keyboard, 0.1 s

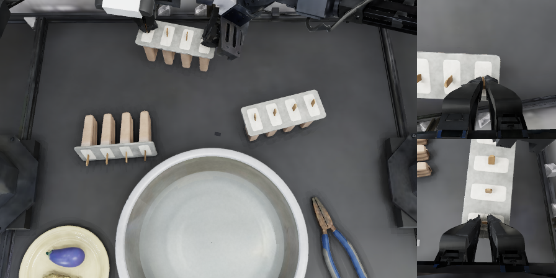R -11 654 422, -61 79 7, 11 0 99, 8. L -130 647 445, -5 97 -25, -99 -1 15, 3. Camera 795, -1 95 30, 100 1 0

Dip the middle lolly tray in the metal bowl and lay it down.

R> f6 w1 x8 L> f6 w1 x3
